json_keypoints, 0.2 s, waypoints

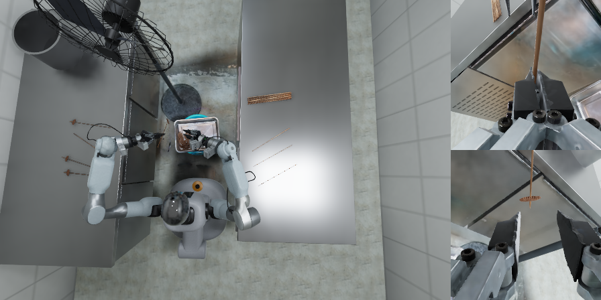R 465 -5 953, 38 85 -37, 69 0 72, 28. L 449 113 965, 32 -87 -38, -70 6 -71, 2. Camera 238 -254 2109, 11 1 -99, 3 -100 0
{"right": {"points": [419.7, -106.5, 997.5, 448.7, -4.7, 936.0, 481.9, -4.5, 970.7]}, "left": {"points": [410.8, 216.7, 1010.9, 441.2, 113.2, 957.2, 456.5, 111.9, 972.8]}}

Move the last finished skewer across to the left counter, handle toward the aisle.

{"right": {"points": [416.8, -110.9, 999.0, 445.5, -8.8, 937.5, 479.7, -8.8, 973.4]}, "left": {"points": [420.4, 238.2, 1014.2, 454.0, 138.0, 956.4, 467.9, 136.5, 970.6]}}
